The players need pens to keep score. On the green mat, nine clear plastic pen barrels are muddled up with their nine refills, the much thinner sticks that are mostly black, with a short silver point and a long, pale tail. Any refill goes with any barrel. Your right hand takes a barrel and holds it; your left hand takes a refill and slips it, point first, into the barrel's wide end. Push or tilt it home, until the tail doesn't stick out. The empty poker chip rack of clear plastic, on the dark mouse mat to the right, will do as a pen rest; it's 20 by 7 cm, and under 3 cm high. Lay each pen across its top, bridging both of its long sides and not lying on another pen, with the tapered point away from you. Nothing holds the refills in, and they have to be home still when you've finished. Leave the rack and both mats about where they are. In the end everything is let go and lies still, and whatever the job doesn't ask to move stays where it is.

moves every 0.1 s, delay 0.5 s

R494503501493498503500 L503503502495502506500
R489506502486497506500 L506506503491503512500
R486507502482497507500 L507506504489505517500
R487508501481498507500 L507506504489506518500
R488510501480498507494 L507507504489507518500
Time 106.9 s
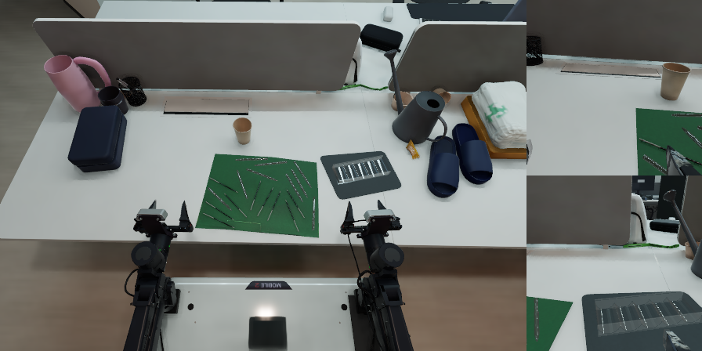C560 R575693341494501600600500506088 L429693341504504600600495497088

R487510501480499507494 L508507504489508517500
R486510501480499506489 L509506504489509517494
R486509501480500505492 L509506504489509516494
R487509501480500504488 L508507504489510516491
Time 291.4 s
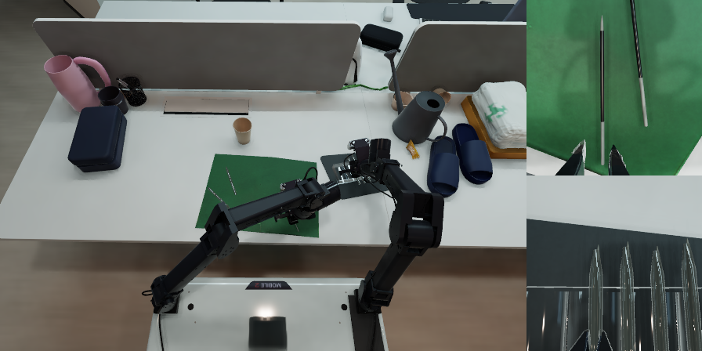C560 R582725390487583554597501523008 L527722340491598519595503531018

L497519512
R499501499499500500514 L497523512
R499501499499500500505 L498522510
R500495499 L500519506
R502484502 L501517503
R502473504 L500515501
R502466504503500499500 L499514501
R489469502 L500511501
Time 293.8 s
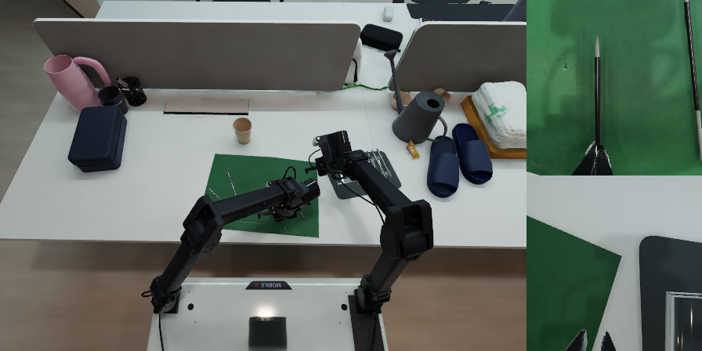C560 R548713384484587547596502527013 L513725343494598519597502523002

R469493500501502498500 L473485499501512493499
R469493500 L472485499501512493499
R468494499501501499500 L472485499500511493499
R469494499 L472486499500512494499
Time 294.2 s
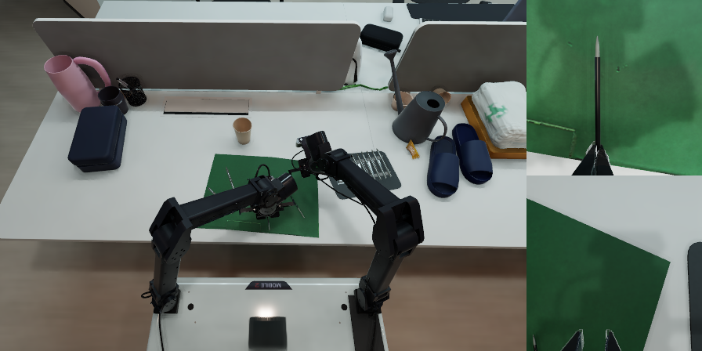C560 R535712382485588546596502529017 L501719342503598519599495511002

R469494500501501499505 L471487499500512494499
R469493500501502499505 L470487497500512494499
R468494499501502499500 L470487497500512494499
R469495499501501498500 L470488497499513494499
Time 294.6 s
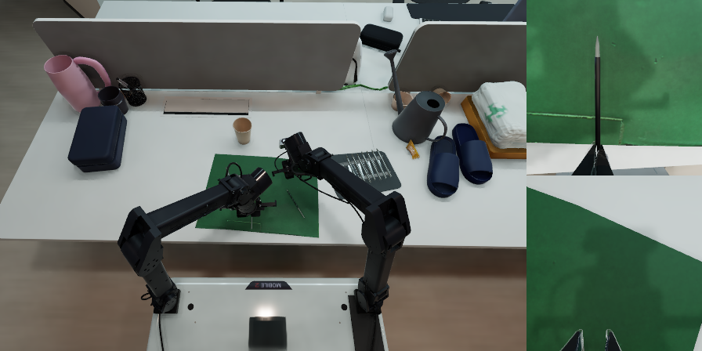C560 R522712380485589544596501530017 L489714341512598518599489498002

R469495499 L470489497499513494499
R469495499 L470489495499513494499
R471495499501502499500 L470489495499513494499
R473495500 L470489496499513494499
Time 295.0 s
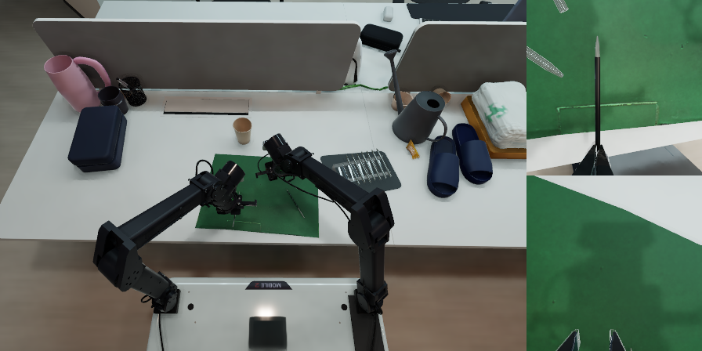C560 R508712378485589542595502531022 L476710341519597515598483487002

R478496500501501499506 L472490496499513494499
R481496501501501499506 L475489497499513493499
R485495501 L479489497499513493499
R489495502502501499500 L483491497499513493499
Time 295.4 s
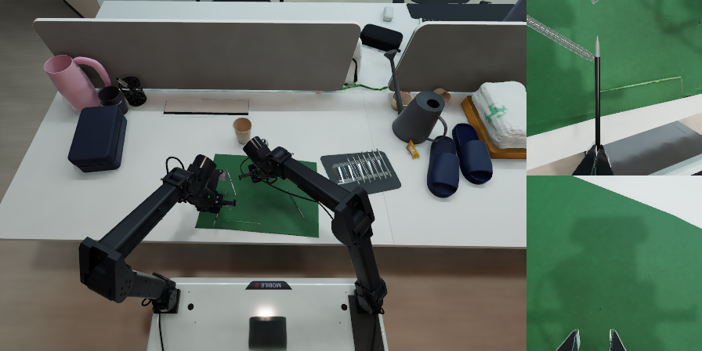C560 R497713377486590541595501531022 L465707340526596511594477476002

R496495503 L492494498500509495499
R497494504502501499500 L495495499500509495499
R497494504 L495494500499510494499
R495495503502500499500 L494494500498511494499
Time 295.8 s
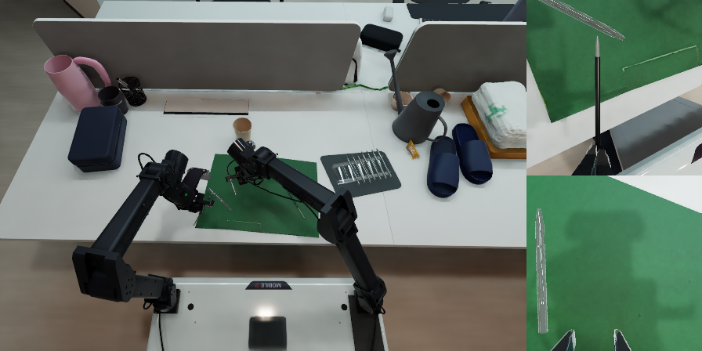C560 R486714375486591539595501532027 L452704339532595504589471465002

R494495502501500499500 L496495499498511494499
R494494503 L498495499498511494499
R495496502501500499500 L498495499498511494499
R496497502 L498495499498511494499
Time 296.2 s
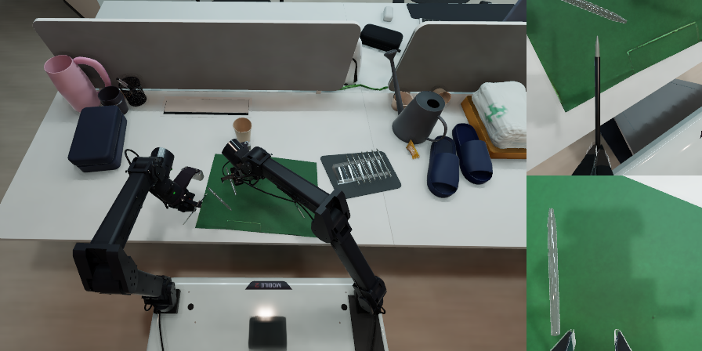C560 R482715375486592537595501532027 L445702338537593497583466455002

R496498501501499499500 L497495499498510494499
R498496502 L497495499497510494499
R499494502 L497495499497510494499
R500493503 L500496498498507495499
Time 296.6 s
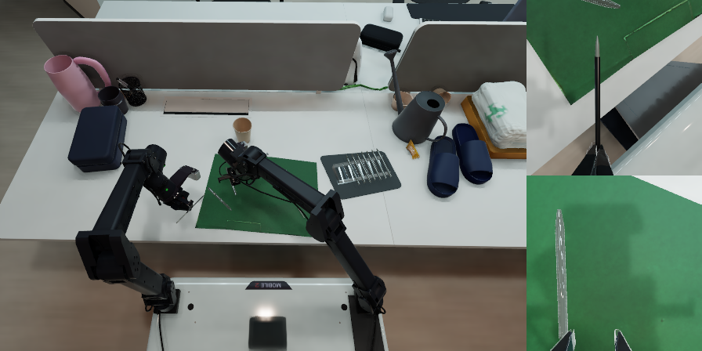C560 R480715375487592536594501533027 L442702338540591490576461447002

R499493503 L503496499500503496499
R500493503 L504496500501501497499
R500493503 L504496501
R500494503 L504496501
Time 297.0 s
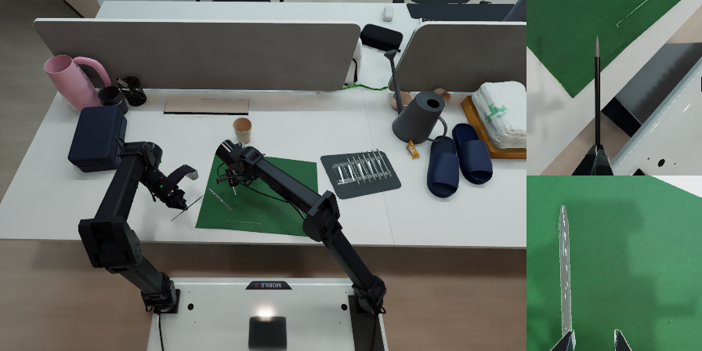C560 R479717374488593535594500534027 L440701338542589481567456440002

R500495502 L504497500
R501497501 L503498500
R501498501 L502498500
R501498501
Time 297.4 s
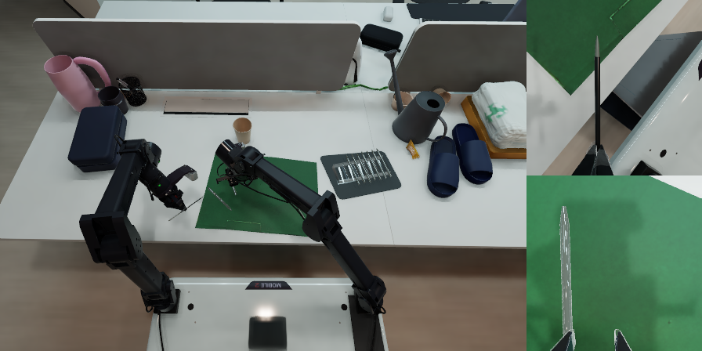C560 R479717374487593535594500534027 L439701338543588477562453436002

R501498501
hold
hold
hold
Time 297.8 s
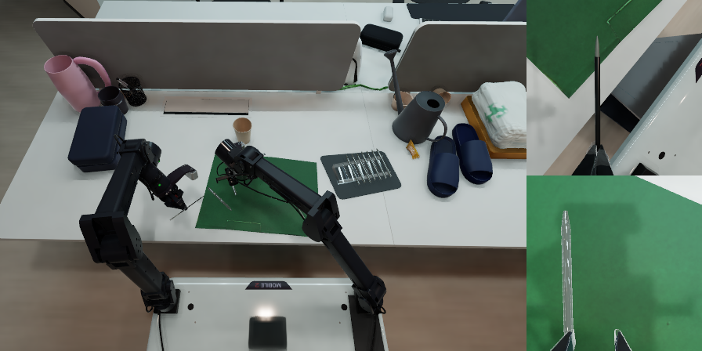C560 R478716375488592536594499534027 L440700338544587477561452436002

hold
hold
hold
R492506507502500501500
R483512514505500503500
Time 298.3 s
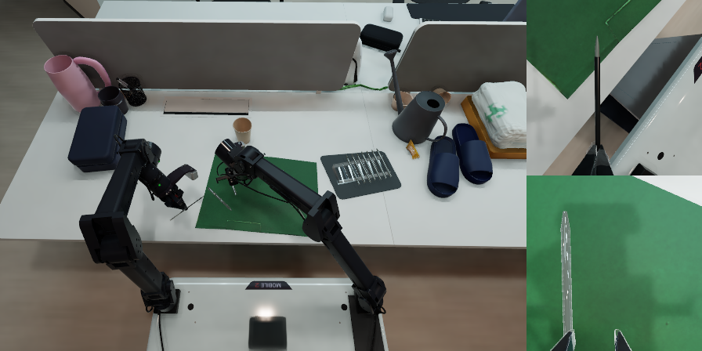C560 R479715375488592537594499534027 L440700338545587477561452436002

R478519517506500503500
R478525516506499503500
R479525514506499503500
R480524514506499503500
R485525510505499501500
R489524507504499500500
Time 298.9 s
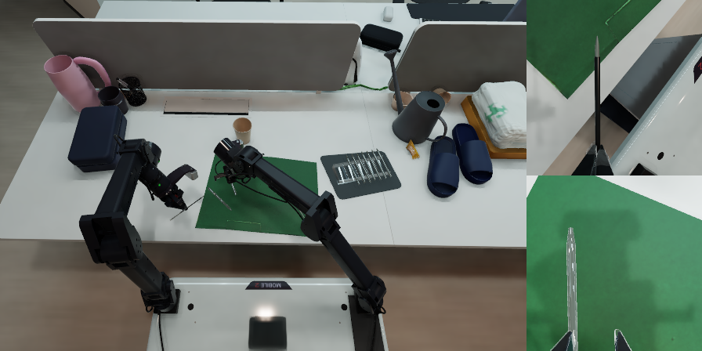C560 R476717378485590540594500533027 L440700338545587477561452436002

R492518505502499500496
R494517503
R496515501
R496512501
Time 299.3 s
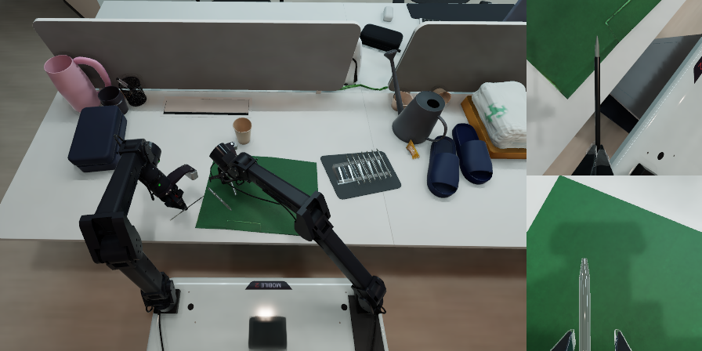C560 R469725383482587546594501534027 L440700338545587478561452436002

R497510500
R498509499
R499507499499500499489
R499506499499500499489
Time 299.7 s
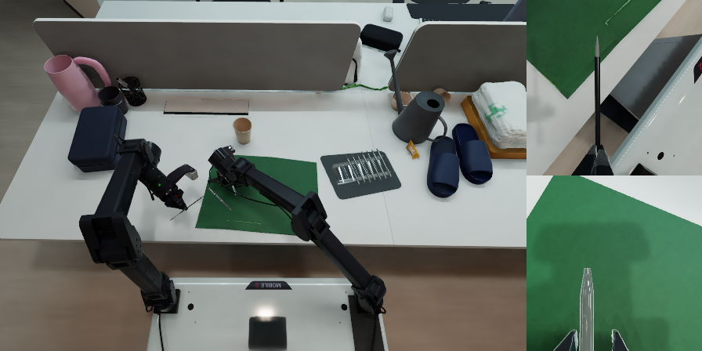C560 R467731385482586548594500535024 L440700338545587478561452436002

R499506498499500499481
R500505498499500499486
R507492496498502501494
R514479493498504502494
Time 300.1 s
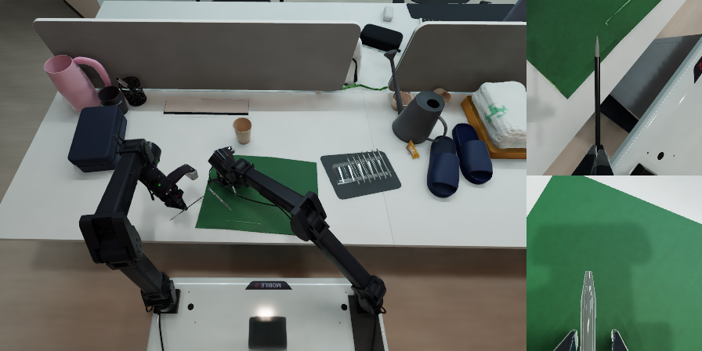C560 R467732385482585549594500535022 L440700338545587478561452436002

R515475493498504503494
R518471495499508508494 L513502499
R522473494498511512494 L526504498
R526475493498514514494 L535505498
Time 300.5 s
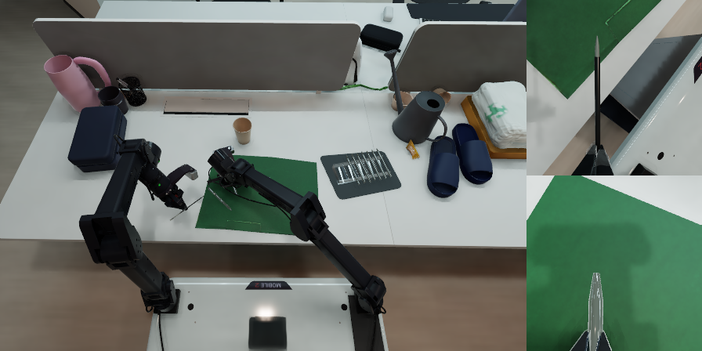C560 R466732385482585549594500535007 L440700338545587478561452436002

R526476494499515515494 L534505499
R526478493499514515494 L533505500500497500499
R526480492500514515494 L533506500500497501499
R527482492501514515494 L534506501500497501499
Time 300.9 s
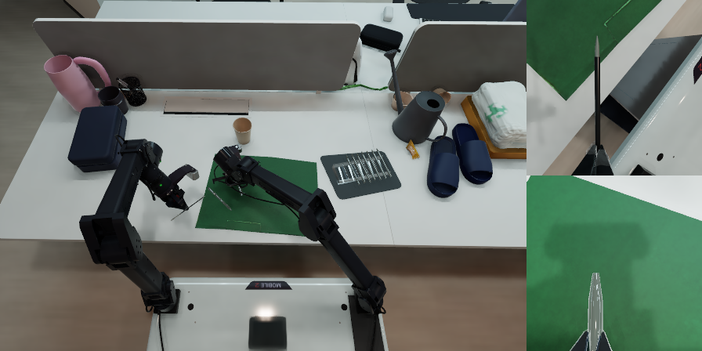C560 R474726382483587547596503528008 L442700337544587477560453436002

R526483492501514515494 L534506501
R527484493501514515494 L534506501
R528484493502515515494 L534507501
R528485493503514515494 L534507502
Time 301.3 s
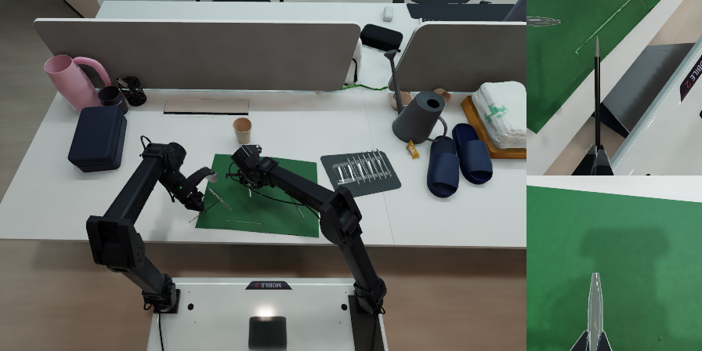C560 R486720378480586548598517510008 L456702336544587477560453436002

R527486493503514515494 L534507503
R525488494503514514494 L532506505
R522489494504514514494 L529505505
R518490496505514514494 L524505505
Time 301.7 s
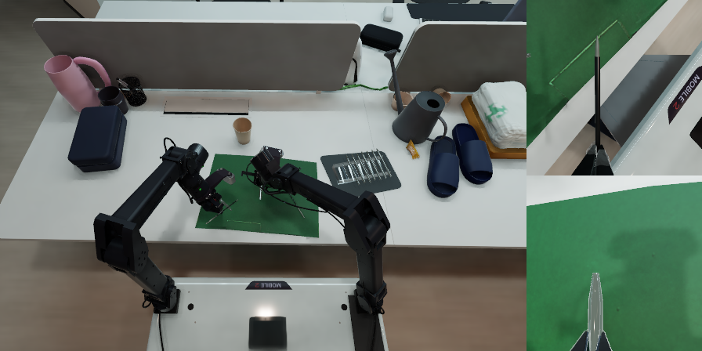C560 R499716374477582552595532492008 L468703336543587478561453436002

R516490498505514513494 L522505505
R512491500506515513494 L517504506501497501499
R510492501506515512494 L513504506
R507492501507515512494 L509503506
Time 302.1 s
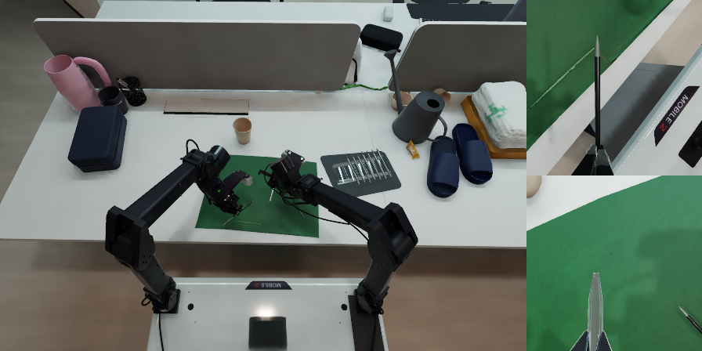C560 R510713370475577558586545477008 L481705336543587477561453436002

R505492501507515512494 L508504506
R505492501508515512494 L507504506
R506493501509515512494 L507504506
R506492501509515512494 L506504507
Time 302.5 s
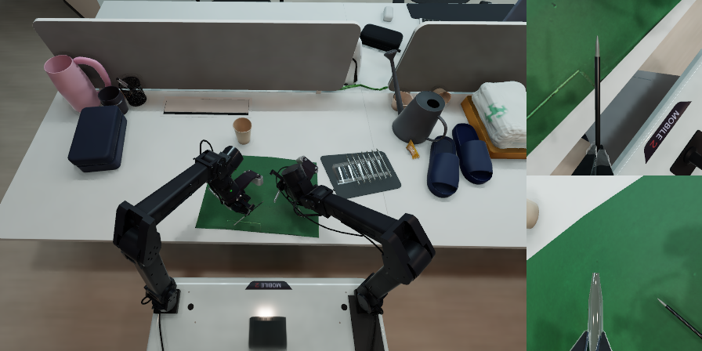C560 R516711368475572565575557467008 L488706336544587477562453437002

R506492502509515512494 L507504507
R505492502509514511494 L506504507
R505493502508513509494 L506503507
R502493502506508506494 L503503507
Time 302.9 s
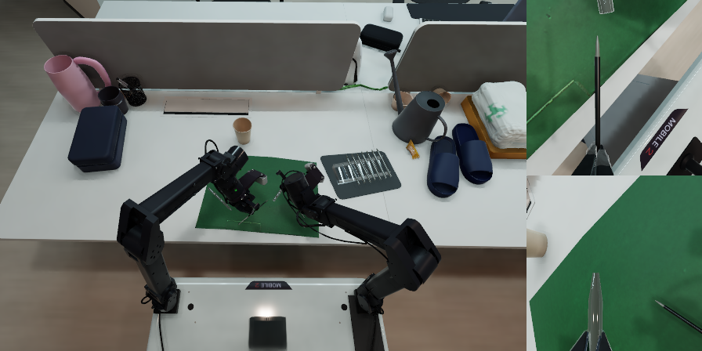C560 R519711367480563575559569458008 L491706337544587478563453438002

R501494502504504503494 L501503505
R500497502 L500503504
R499497501 L500503504
R499498501 L500503504
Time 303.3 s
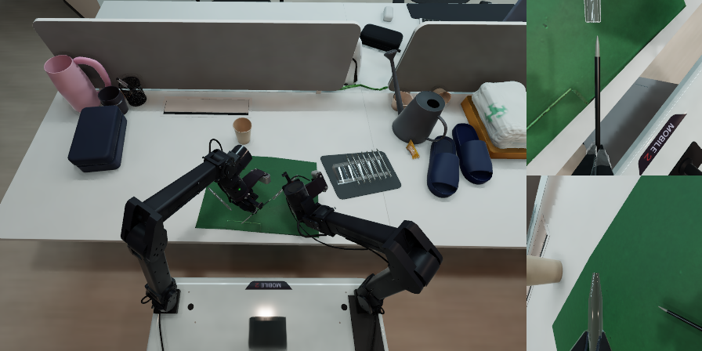C560 R522710367486554583543579456008 L494706338544587478563453438002

R500498501 L500503504
R500498501 L500502503
L501501502
hold
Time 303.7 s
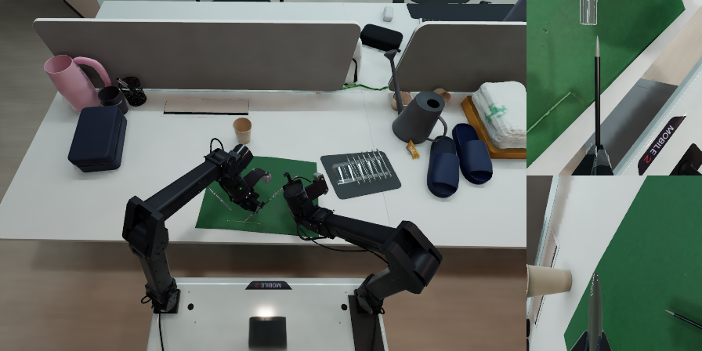C560 R522709367489551585539581457008 L494706338544587478563453438002

hold
hold
hold
L500500502
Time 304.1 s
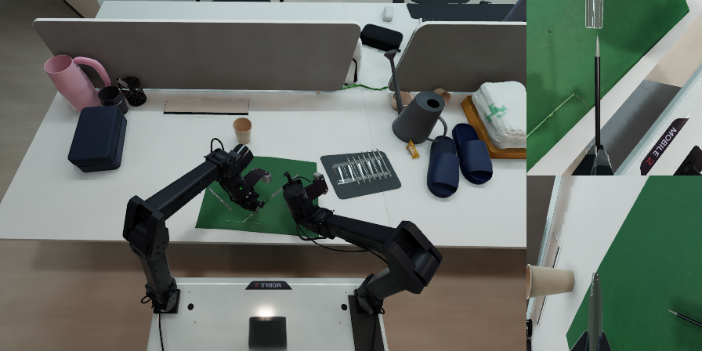C560 R522709367489550586538582457008 L494707339543588479563454438002

L501500503
L501500503
L502500503
L502500502
L501500501
L501500501
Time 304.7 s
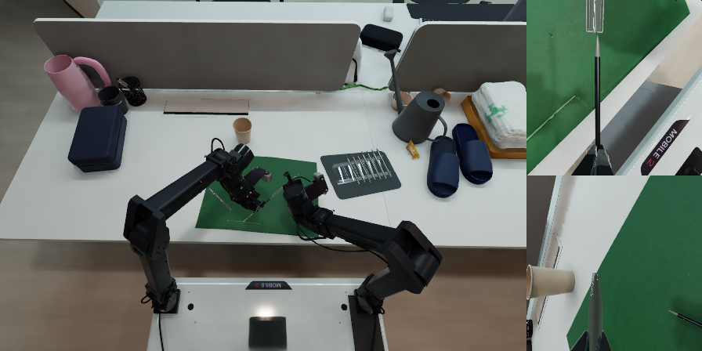C560 R522709367489550586538582457008 L495707340543588479564454438002

hold
L502501502
L504501503
L503500502
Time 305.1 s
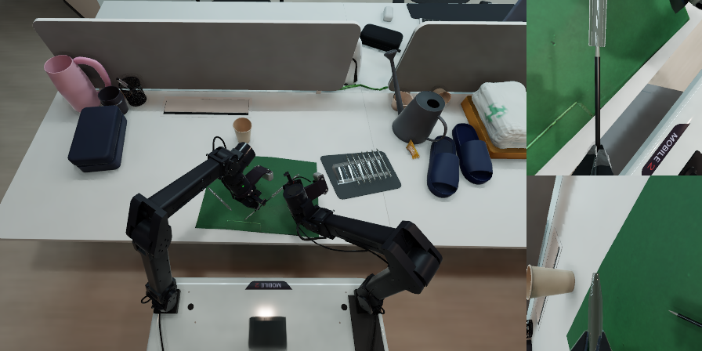C560 R522709367489550586538582457008 L496707341543588480563454438002

hold
L499500498
L499500498
L499500498
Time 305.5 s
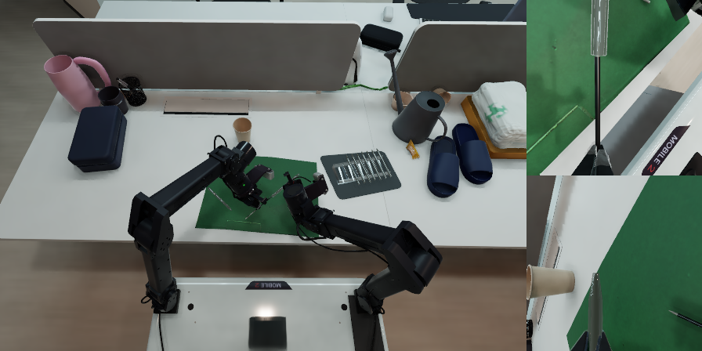C560 R522709367489550586538582457008 L496707342543588480563454438002

L499500498
hold
hold
hold
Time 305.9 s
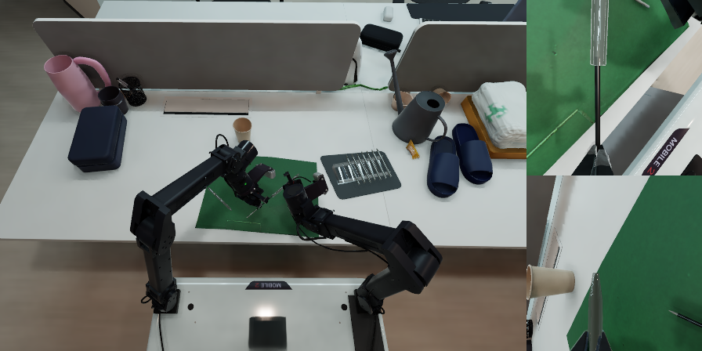C560 R522709367489550586538582457008 L497707343543588480563454438002

L506500506
L512500512
L517501516
L517501516
L514501513
L509501509
L505500505500500500514
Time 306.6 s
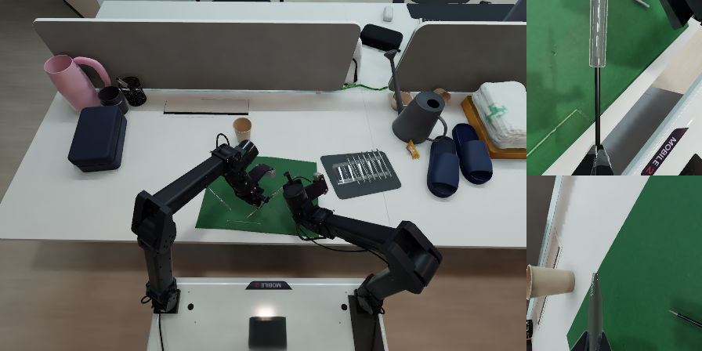C560 R522709367489550586538582457008 L498707344543588479564454438002

L502500503500500500512
L497494503500500500508
L493487503
R508497506493499505494 L482485497501497500500
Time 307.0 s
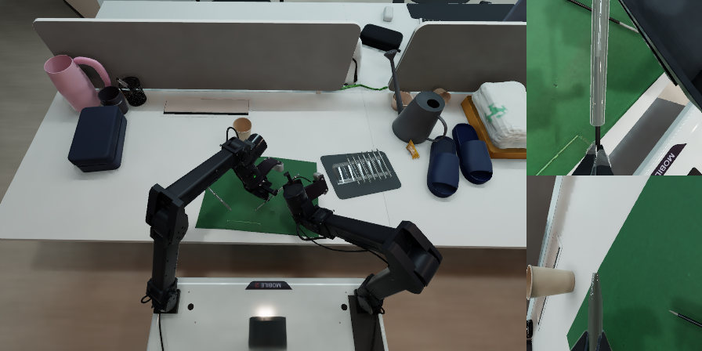C560 R522709367489550586538582457008 L504708349543588479563454438002

R516494511486498509494 L473487491502494501500
R521493512482496512494 L476490487504489501500
R521498509481495512494 L484493486505486501500
R520502507480494512494 L506501494505484502500
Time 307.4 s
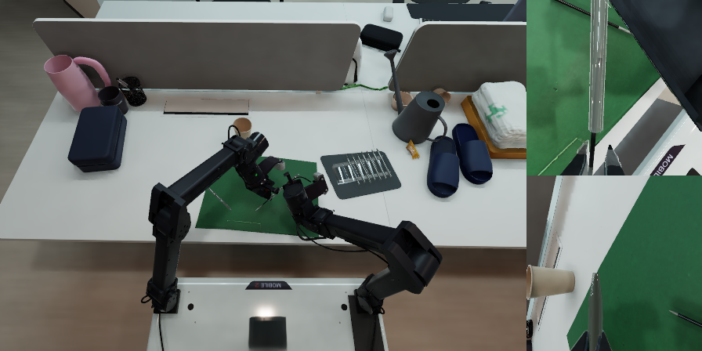C560 R522709367489550586538582457008 L504706350543588479563454438013

R520502507480493512494 L525507502505483502500
R520503506480493512494 L535513508506482502500
R520505505480492512494 L534514510505481503500
R520505504480492512494 L533515512504481504500
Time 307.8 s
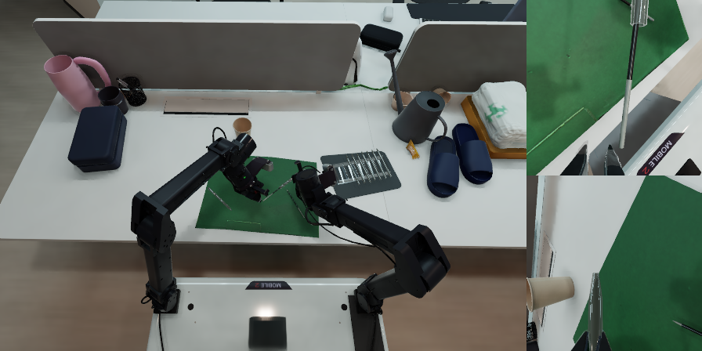C560 R529706372482561578530578446008 L495703345542589484570457443013

R519505504480492512494 L533514512504481503500
R519505504480491512494 L533513512504481503500
R519505503480491513494 L533513512504481503500
R520505503485487508494 L530512512504481503500
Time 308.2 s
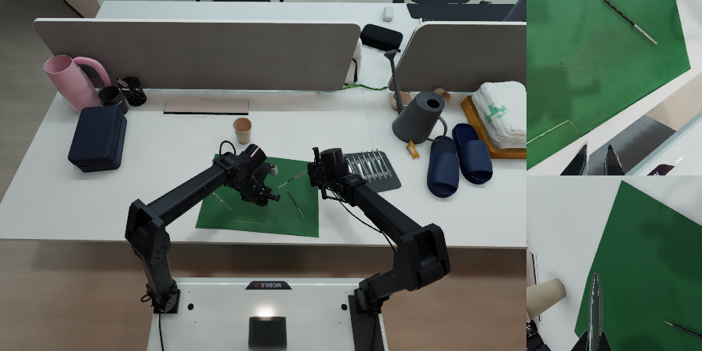C560 R538706377469573561521567429008 L503705344540592498582463455013

R520505502489483503494 L527511511504481503500
R518504501496480497494 L522509511504481504505
R516503500500480493494 L519509509503481504505
R515502501503480491494 L513508507503481505500
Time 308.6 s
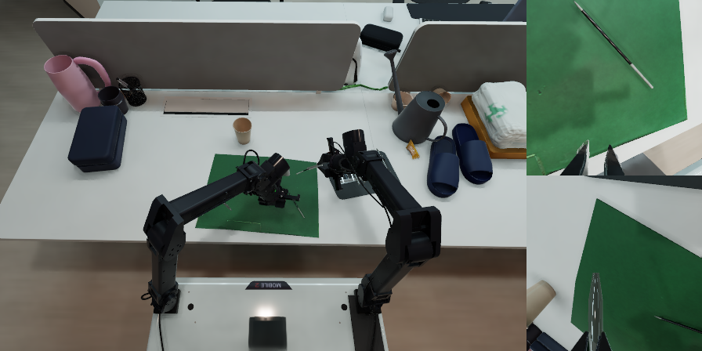C560 R546707381457580543518554418008 L514711346534594508590469470013

R517502503504480490494 L509506505502481506500
R518503502505481489494 L505504505502482506500
R519504502505481489494 L503504504502482505500
R518504503505481489494 L502505504502482505500
